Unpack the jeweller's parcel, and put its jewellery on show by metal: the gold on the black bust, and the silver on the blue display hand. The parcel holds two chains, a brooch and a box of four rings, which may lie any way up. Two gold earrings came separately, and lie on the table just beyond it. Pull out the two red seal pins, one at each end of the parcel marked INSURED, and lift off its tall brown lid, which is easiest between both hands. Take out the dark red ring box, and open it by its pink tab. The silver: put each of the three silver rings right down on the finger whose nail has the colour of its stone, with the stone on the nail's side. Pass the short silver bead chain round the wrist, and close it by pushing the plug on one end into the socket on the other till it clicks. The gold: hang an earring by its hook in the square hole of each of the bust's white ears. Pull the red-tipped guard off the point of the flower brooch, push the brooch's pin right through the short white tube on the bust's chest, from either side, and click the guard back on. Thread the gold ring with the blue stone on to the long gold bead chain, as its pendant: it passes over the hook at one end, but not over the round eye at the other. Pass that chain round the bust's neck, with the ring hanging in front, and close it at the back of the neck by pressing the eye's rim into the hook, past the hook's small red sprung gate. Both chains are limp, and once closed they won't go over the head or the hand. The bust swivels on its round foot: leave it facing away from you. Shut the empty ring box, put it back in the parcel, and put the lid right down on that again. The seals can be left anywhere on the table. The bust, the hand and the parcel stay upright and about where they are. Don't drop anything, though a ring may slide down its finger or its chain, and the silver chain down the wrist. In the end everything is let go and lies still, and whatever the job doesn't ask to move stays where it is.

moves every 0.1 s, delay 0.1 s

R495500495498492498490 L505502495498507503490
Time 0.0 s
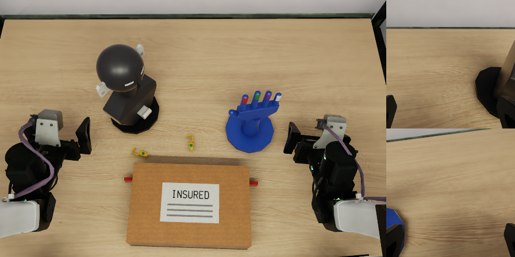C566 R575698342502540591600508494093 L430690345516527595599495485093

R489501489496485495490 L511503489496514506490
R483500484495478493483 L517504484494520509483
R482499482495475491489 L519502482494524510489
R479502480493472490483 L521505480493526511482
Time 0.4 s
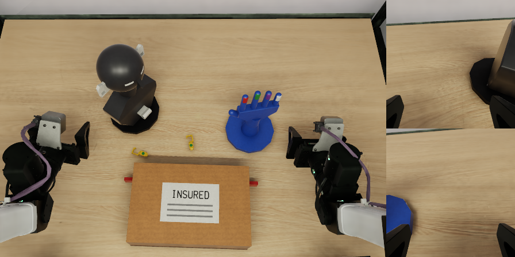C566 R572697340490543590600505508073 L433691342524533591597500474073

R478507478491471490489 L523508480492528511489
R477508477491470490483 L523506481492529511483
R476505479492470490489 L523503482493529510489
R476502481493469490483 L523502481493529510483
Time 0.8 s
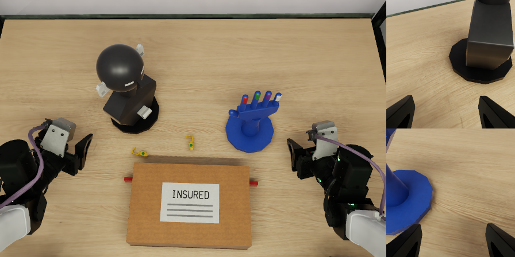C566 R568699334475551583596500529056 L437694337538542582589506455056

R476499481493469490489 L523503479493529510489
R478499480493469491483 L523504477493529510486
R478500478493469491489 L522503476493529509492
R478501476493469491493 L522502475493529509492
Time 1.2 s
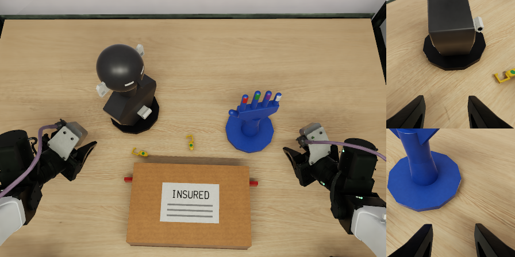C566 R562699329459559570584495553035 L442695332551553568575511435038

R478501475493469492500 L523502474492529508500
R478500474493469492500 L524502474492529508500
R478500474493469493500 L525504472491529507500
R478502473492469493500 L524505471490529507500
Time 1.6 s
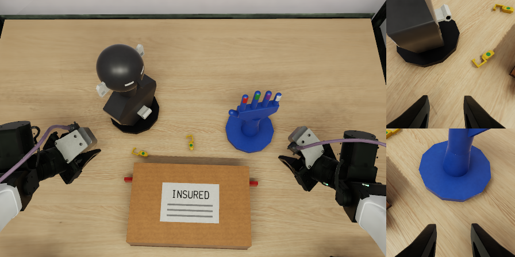C566 R557699324448567553565491576032 L447696326559564549554513417033

R477504471491469493500 L523504470490529507500
R476503470491469493500 L523502471490528507500
R477501470491469493500 L522502471490528507500
R479500471492471494500 L519502472490525507500
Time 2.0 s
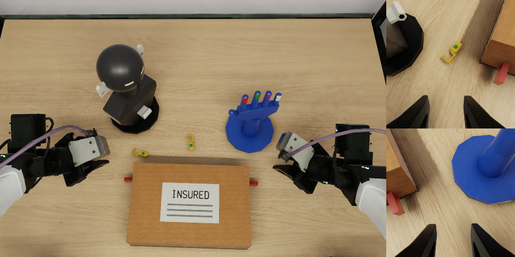C566 R552700318443575533542493590032 L453698320563573528530510405033

R482499473492474495500 L514503475491522507500
R485500475493478496500 L510503477492518506500
R489499480494484498500 L506501483494513504500
R491499483495487498500 L505500485495511503500
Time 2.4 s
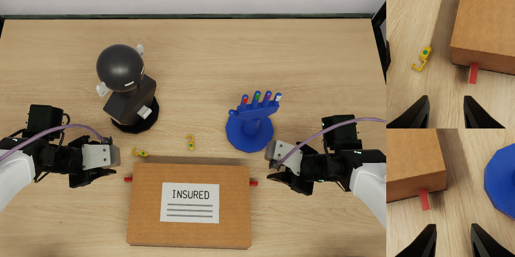C566 R547700313441579516522496598032 L456699315561578511511506401033

R492499485495488498500 L505498487495510503500
R492498486495487497500 L507498488495510503500
R492498487495487497500 L508498488494511503500
R493499487495487497500 L507498488494510503500
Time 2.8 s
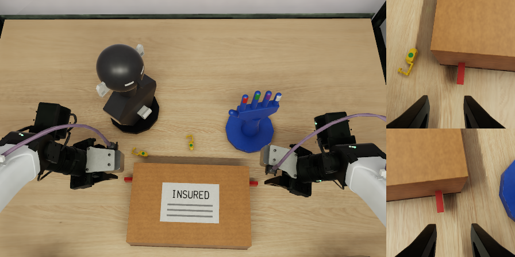C566 R545700311442581509512498599032 L458700313559581504502504400033

R495499488496490498500 L504498490495508502500
R497499490497493498500 L502497492496505501500
R498498492497496499500 L501497494497503500500
R499498494498497499500 L501496495497502499500
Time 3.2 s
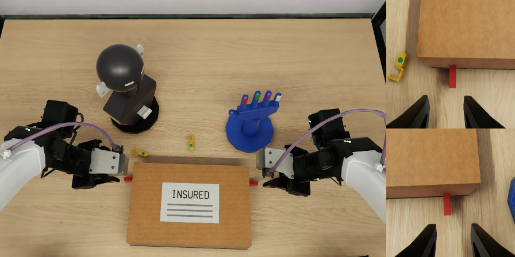C566 R544700310443582504506499600032 L458700311557582499497502400033

R498497495498497500500 L502496496497501499500
R498497495498497500500 L502496496497501499500
R498497496 L502496497
R499499496 L502497497
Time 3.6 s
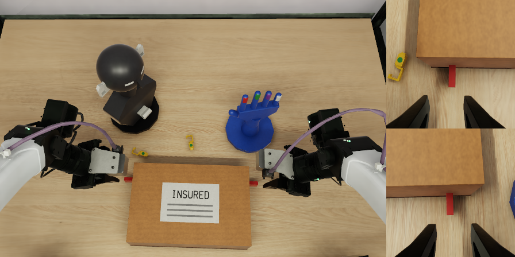C566 R544700309443582503504500600032 L458700311557582499496501400033

R499500497 L502498497
R500501498 L502499498
L502499500
L502499501
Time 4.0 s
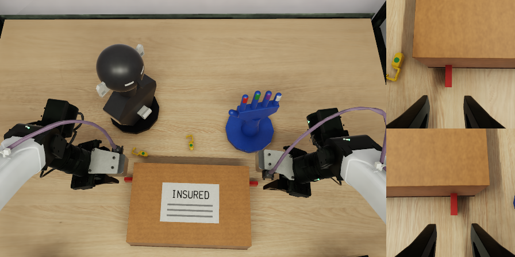C566 R544700308443582501503501600032 L458700310556583497496500400033

L502499501
L502498501
L502498501
L502498501
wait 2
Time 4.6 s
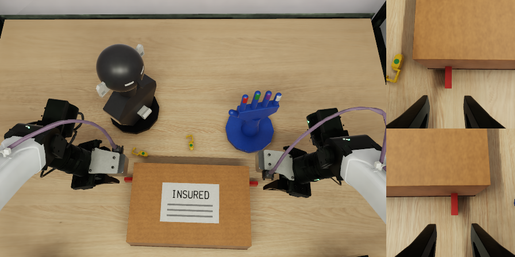C566 R544700308443582501503501600032 L459699310557582497495499400033

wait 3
R495506500 L503507500
R490512501 L507513499
R491512501 L507513499
R490516500 L507518498
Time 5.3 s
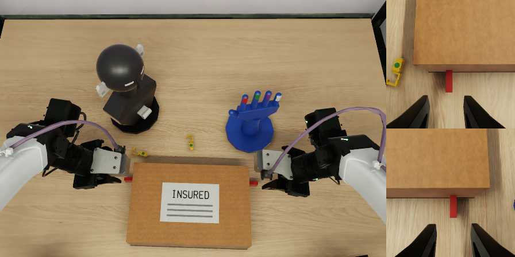C566 R542701308443582500501501600032 L461700311558582497493501400033

R491515500 L506520497
R490516500 L506521496
R493513500 L504517496
R494511501500503500500 L502515497
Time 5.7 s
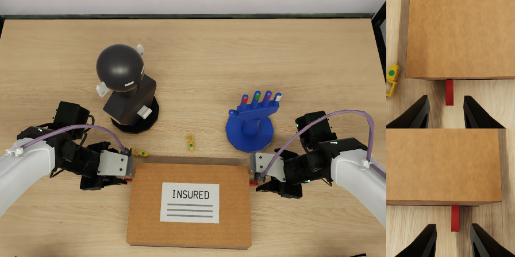C566 R540705308443582499501501600032 L463704310558582496493500400033

R495510502500503500500 L502514498
R494511500 L502516497
R494512500 L503517495
R495513500 L502517495
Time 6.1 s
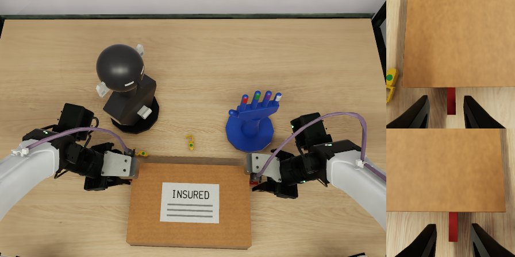C566 R538707309443582500501501600032 L465706311558581497494501400033

R496511500 L501514496
R498508499 L499512497
R499506499 L498510497
R500505499 L497509496
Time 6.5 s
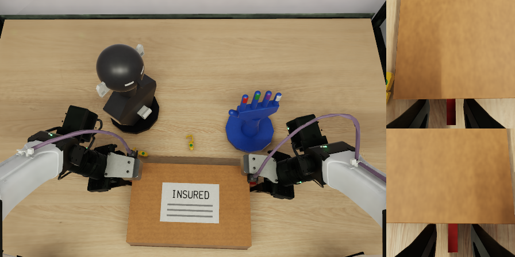C566 R537708309442582500502501600032 L466707311558581497494501400033

R500504498 L497509495498498501500
R500505498 L496509495498498502500
R501504498 L497508495
R501503500 L498505498
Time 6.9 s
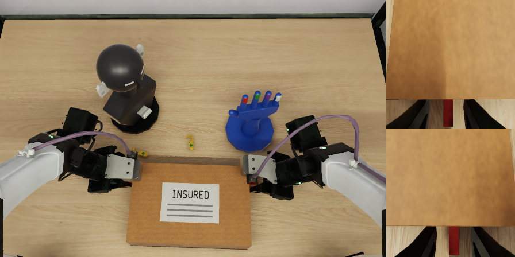C566 R537709308442582500502501600032 L465708310558581497495500400033

R501501501 L498502500
L498501501
L498501501
L498501501
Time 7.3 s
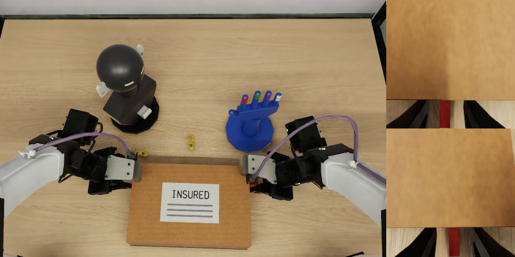C566 R537709309443582501504501600032 L465709310558581497496499400033

hold
hold
hold
hold
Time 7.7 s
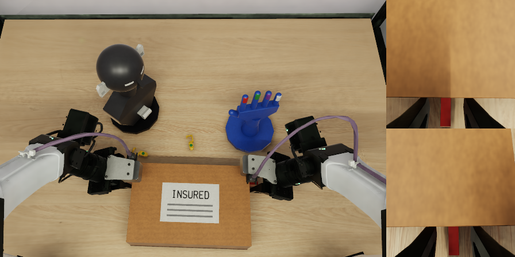C566 R537709309443582501504501600032 L465709310557582497496499400033

hold
R500500499500500500468 L500500500500500499467
R500500499500500500468 L500500500500500499467
R500500499500500500483 L500500499500500499482
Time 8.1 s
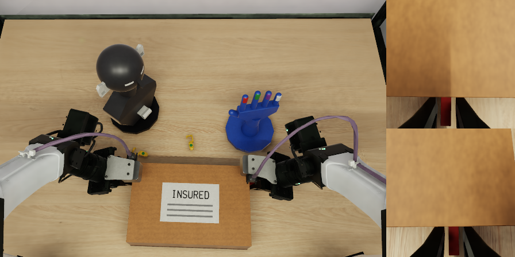C566 R537709309443582501504501600012 L465709310557582497496500400013

R501500499500500500493 L501499499500501499494
R501500499500500500493 L501499499500501499494
R501500499500500500493 L501499499500501499494
R500500499
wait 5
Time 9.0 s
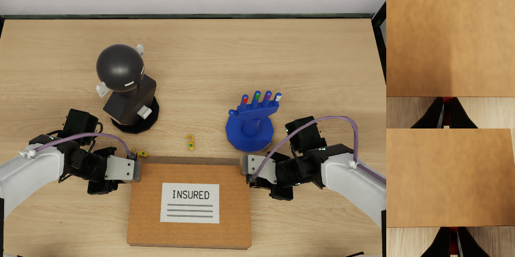C566 R537709309443582501504501600007 L465709310557582497495500400007

hold
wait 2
R511500499 L491500499
R521501499 L480500500
R535500501 L466500503
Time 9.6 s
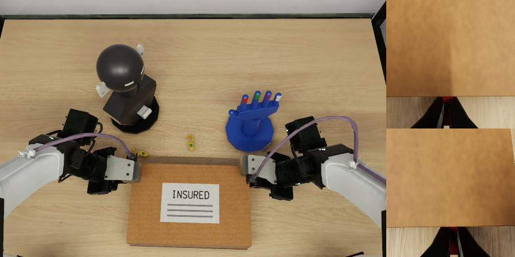C566 R538709309443582501504501600007 L464709310557582497495500400007

R545500503 L456499507
R534499502 L468498506
R524499514501496499493 L478496517
R514497522502495499493 L487495524502503501493
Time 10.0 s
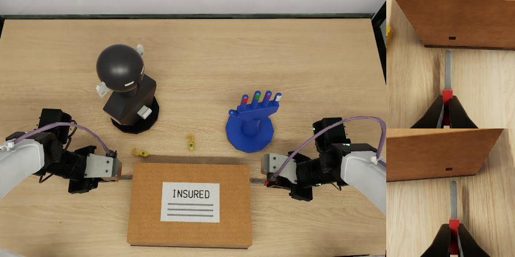C566 R550710309443582502507503600007 L453710311558581497497498400007

R512495530502496500493 L488495530502502501493
R513496528502498500493 L487495528
R512496523 L488495522
R510497518 L490495517
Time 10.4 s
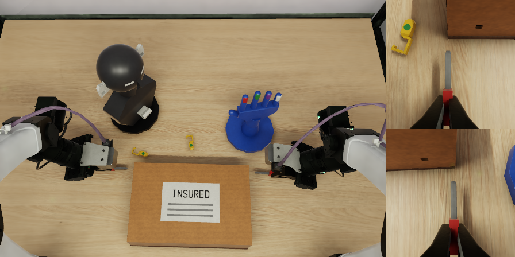C566 R552710316443582502505502600007 L450710319558581497495500400007

R507501513 L492499512
R506504510 L493503509
R505506508 L494505507
R505507509 L494506508
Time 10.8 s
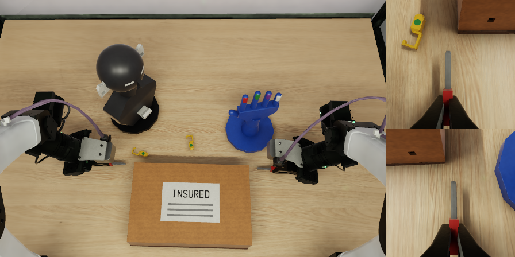C566 R553711318443582500504503600007 L449711321558581496494499400007

R505507510 L494506509
R505506511503499500493 L494505510
R505504511503499500493 L495503510503499501493
R504502510503499500493 L495501510503499501493
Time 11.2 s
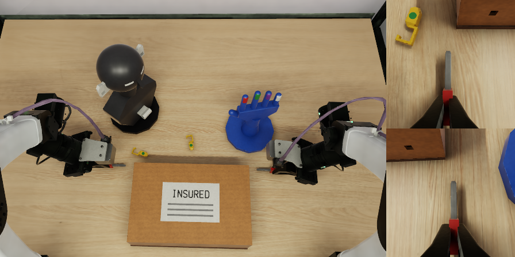C566 R553713318443582499504504600007 L449713321558581495494498400007

R504501509503500500493 L495499509503499501493
R504500510503500500493 L495499508
R504500509503500500493 L495499508
R504500508 L495499508
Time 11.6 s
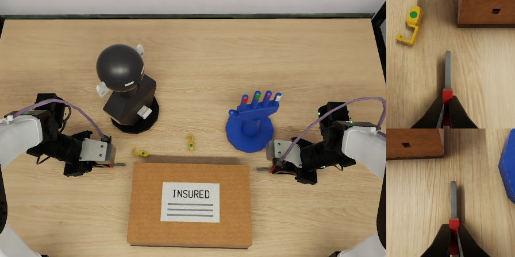C566 R553713318443582499503503600007 L449713321558581495494498400007

R504500508 L496499507
R503499507 L497499506
R501499505 L498499505
R500499502 L498499503
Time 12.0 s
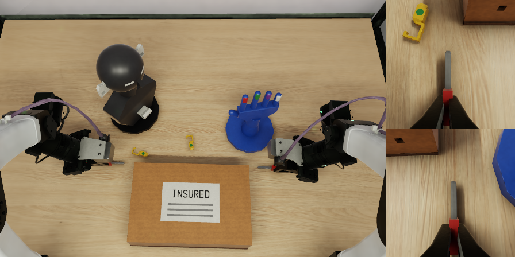C566 R554713320443582501504502600007 L448713323558581497495500400007

hold
hold
L499501499
L499501499
L499501499
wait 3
R500500500500500500519 L500501499499500501519
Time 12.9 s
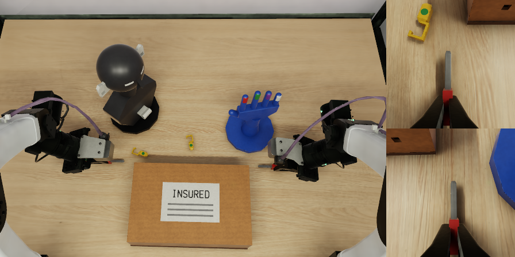C566 R555713320443582501503501600007 L448713323558581498495501400007

R500500500500500500519 L500501499499500501519
R496484489500500499531 L501485492498496501515
R492468479500500498515 L503469486496492501500
R485466467499500496540 L505469483494487501494
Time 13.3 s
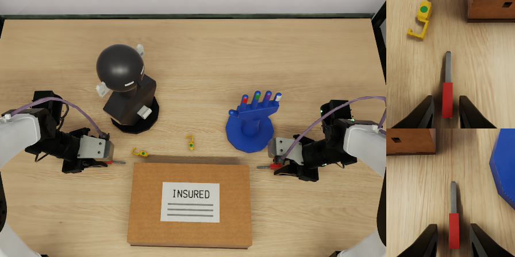C566 R555711320444583502503499600039 L448711323557582498497499400024

R479473456498500494531 L507474482493483502495
R477490448493501493520 L508489481491482502500
R479500445490503491511 L509500478487481502495
R482501449491505490510 L508502481488480502495
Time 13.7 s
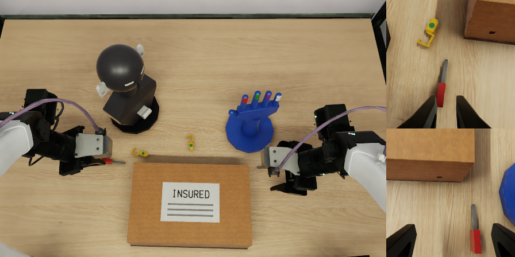C566 R547702309448585503499496600073 L449704319556583502511495401018

R483499454493506490507 L507499485491480502500
R481505460495507491500 L508497487492477502494
R479513465494507491500 L509497487492475503495
R487516476494508493500 L509497486491472503494
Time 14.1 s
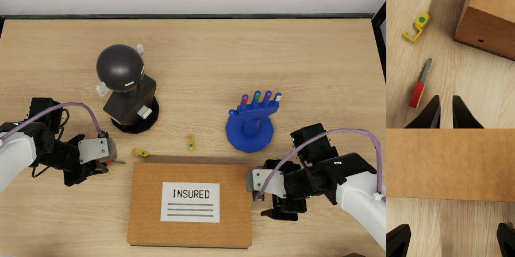C566 R539700296455589500496498600079 L451704315553585504529486405010

R495513490496508495500 L509498486490471503500
R502508501499508498500 L508498487490469503491
R503506503500506499500 L508499488490469503495
R502505501500504499500 L508499487489469503500
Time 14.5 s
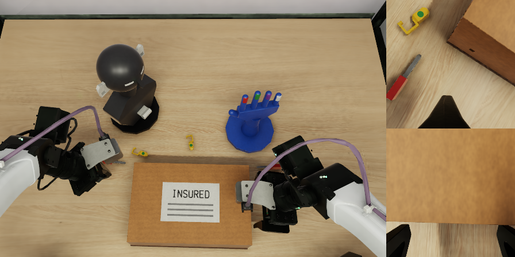C566 R537702293458591498499502600079 L454702311549587508549480415000

R503505500500504499500 L507499487490468504500
R502505500500503499500 L507500487490468504500
R501503500 L506500486490468504500
L505500487490467503500
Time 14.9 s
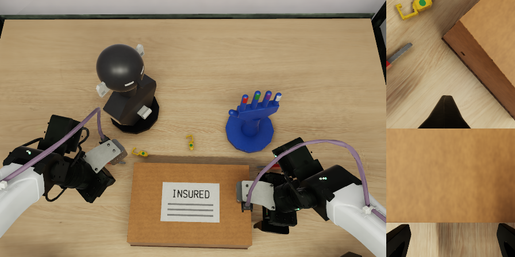C566 R538704293459591499502502600079 L457701307542590511569475432000

L505501487489467504500
L504502485489467504500
L504502483488467504500
L503501483489467504500
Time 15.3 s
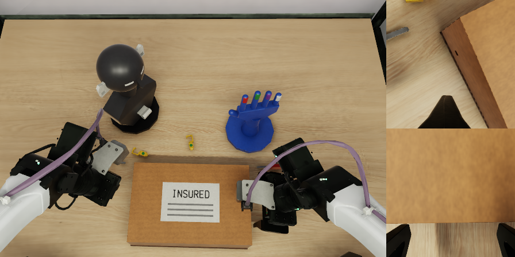C566 R538704293459591500503501600079 L460700303535593512587473458000

L502501484490468504500
L500501488493475503500
L501503492495480503500
L502505496497485502500
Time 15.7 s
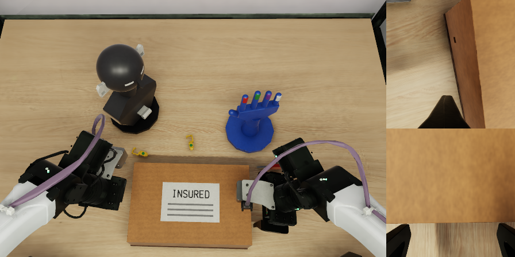C566 R538704293459591500503501600079 L462700299529595511594473481000

L504506497498488501500
L506507497499490501500
L506509498499490501500
L506509498500491501500
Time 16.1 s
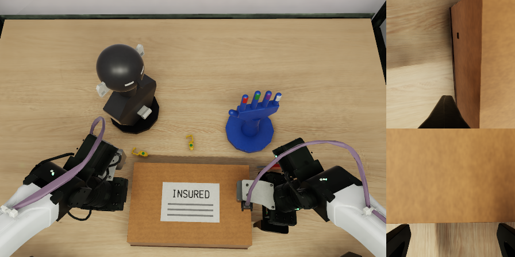C566 R538704293459591500503501600079 L463701298527596510596474490000

L504508500501493501500
L502507501501495500500
L501506502501496500500
L500506502502497500500
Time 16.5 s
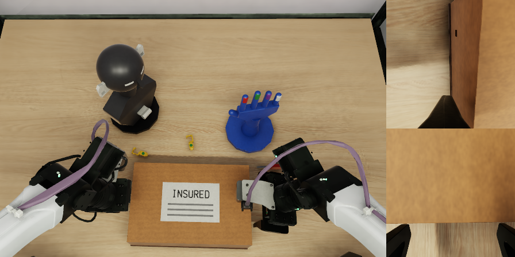C566 R538704293459591500503501600079 L464701298526596510597475494000

L501505501
L501505501
L500503501
L501501502
